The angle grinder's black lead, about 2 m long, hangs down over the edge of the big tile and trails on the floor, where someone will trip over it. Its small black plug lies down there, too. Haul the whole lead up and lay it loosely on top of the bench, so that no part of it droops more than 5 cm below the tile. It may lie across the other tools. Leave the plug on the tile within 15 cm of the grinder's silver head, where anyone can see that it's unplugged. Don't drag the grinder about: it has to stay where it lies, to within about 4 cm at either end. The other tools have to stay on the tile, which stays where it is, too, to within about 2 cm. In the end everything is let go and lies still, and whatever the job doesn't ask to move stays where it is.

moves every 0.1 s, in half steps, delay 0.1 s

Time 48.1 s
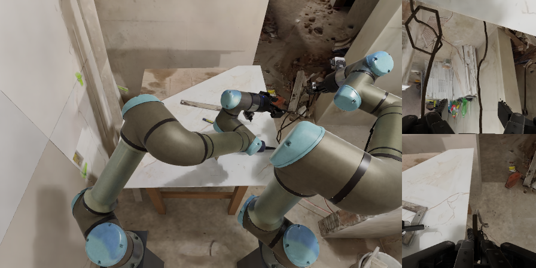C556 R616681428482587547598511517006 L590700425584545530467500594071

R483500493522396445494
R485500495519410453494
R487498496515424460494
R490500498511452473494
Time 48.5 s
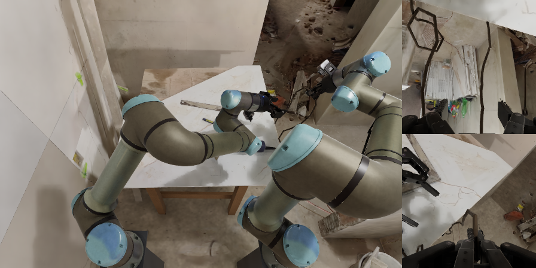C556 R614681427482587547567476570006 L590700425584545530467500594071

R492500499507468483494
R496502499503486492494
R496500499501494496494
hold
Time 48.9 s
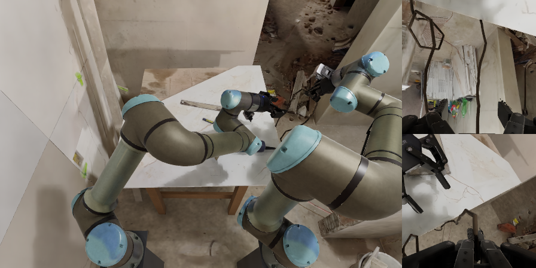C556 R612681426482586547549467580006 L590700425584545530467500594071

hold
hold
hold
hold
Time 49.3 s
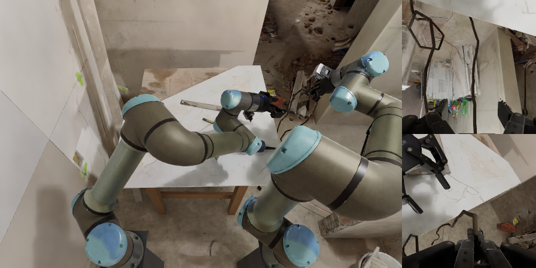C556 R612680427482587547550467580006 L590700425584545530467500594071

hold
hold
hold
hold
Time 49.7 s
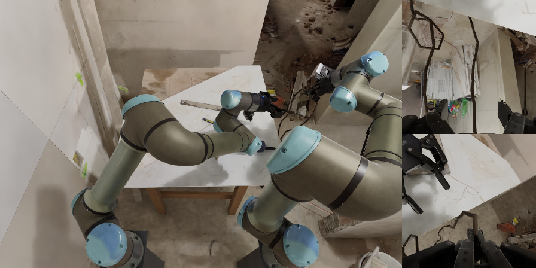C556 R612681427482587547550467580006 L590700425584545530467500594071

hold
hold
hold
hold
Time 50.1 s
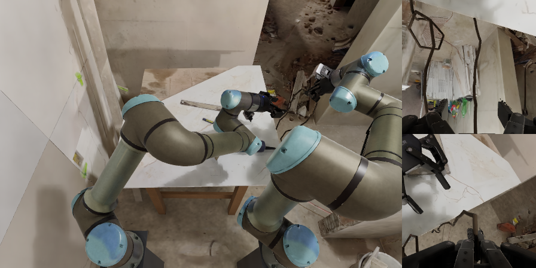C556 R612681427482587547550467580006 L590700425584545530467500594071

hold
hold
hold
hold
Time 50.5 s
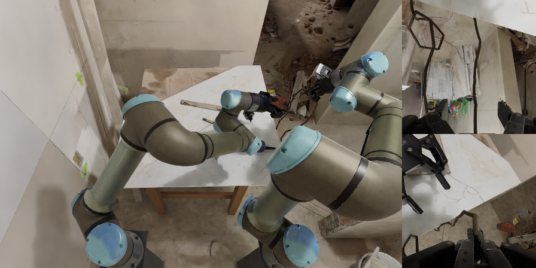C556 R612681427482587547550467580006 L590700425584545530467500594071

hold
hold
hold
hold
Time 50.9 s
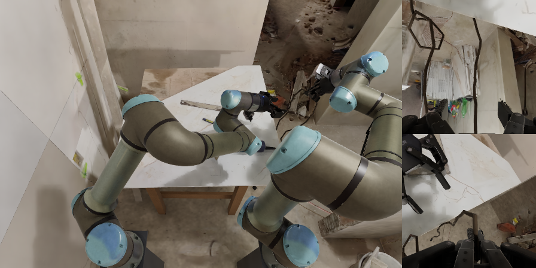C556 R612681427482587547550467580006 L590700425584545530467500594071

hold
hold
hold
hold
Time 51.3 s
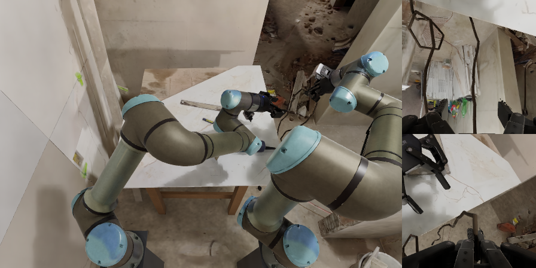C556 R612681427482587547550467580006 L590700425584545530467500594071

hold
hold
hold
hold
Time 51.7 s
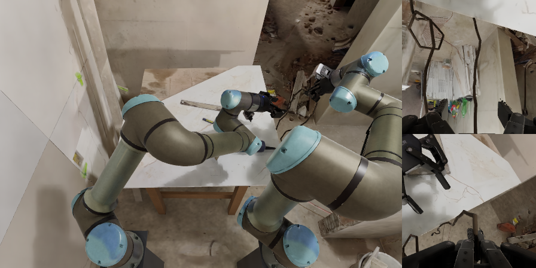C556 R612681427482587547550467580006 L590700425584545530467500594071

hold
hold
hold
hold
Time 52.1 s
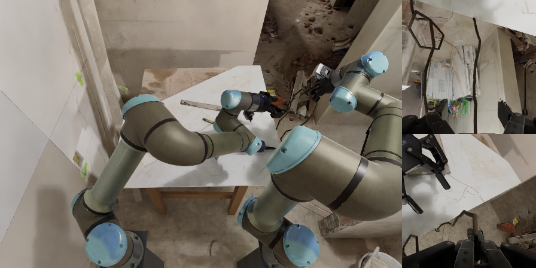C556 R612681426482587547550467580006 L590700425584545530467500594071

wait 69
L513506506500500500467
L524514512500500500467
L551530523500500500467
L566542528500500500483
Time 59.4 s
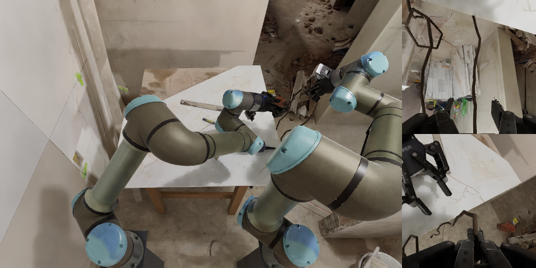C556 R612681426482587547550467580006 L593701427584545530467500594047

L570542527
L559536523
L538524515
L527518509
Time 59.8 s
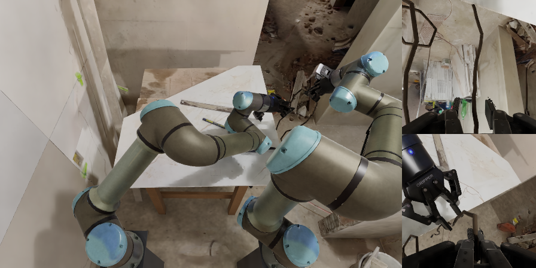C556 R612681426482587547550467580006 L605707431584545530467500594037

L512508502
L506504501
hold
hold
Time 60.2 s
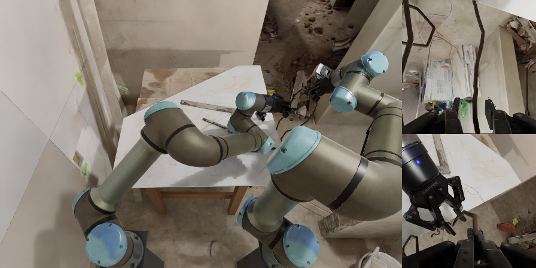C556 R612681426482587547550467580006 L607709432584545530467500594037

hold
L500502500500500500463
L500502500500500500463
L500500500500500500464
L500500500500500500480
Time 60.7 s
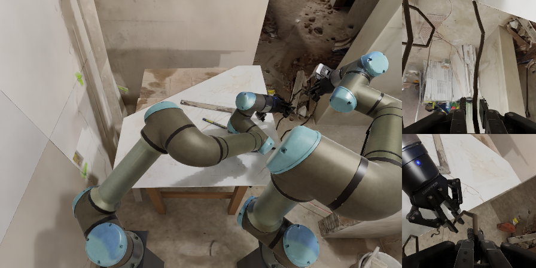C556 R612681426482587547550467580006 L607709432584545530467500594014

L500500500500500500494
L500500500500500500494
L500500500500500500494
hold
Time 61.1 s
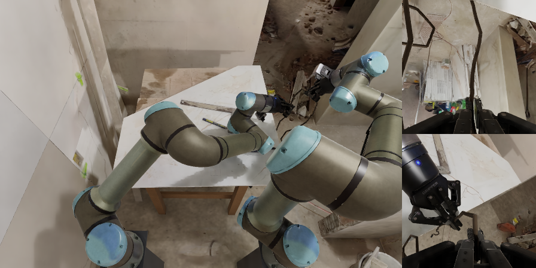C556 R612681426482587547550467580006 L607709432584545530467500594007

hold
hold
hold
hold
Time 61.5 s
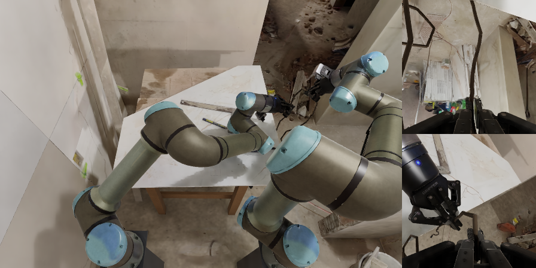C556 R612681426482587547550467580006 L607709432584545530467500594007

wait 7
R500502500500500500540
R500500500500500500540
R500500500500500500540
R500500500500500500540
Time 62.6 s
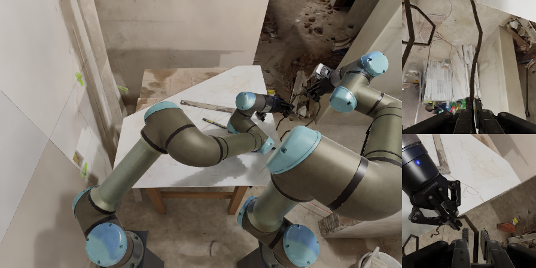C556 R612681426482587547550467580025 L607709432584545530467500594007

R500500500500500500530
R500500500500500500518
R500500500500500500506
hold
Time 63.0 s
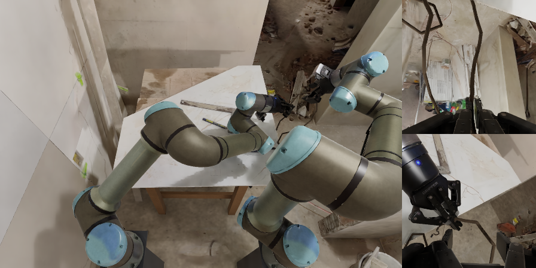C556 R612681426482587547550467580061 L607709432584545530467500594007

hold
hold
hold
hold
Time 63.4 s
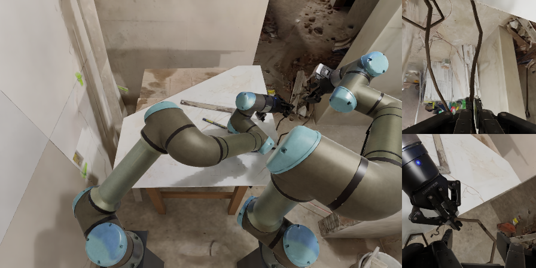C556 R612681426482587547550467580062 L607709432584545530467500594007

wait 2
R506494499498498500500
R511486498
R523468496496494499500 L489496502502502502494
R532458493494492499500 L481492503503504505494
R542454503490488498500 L454482506506508509494
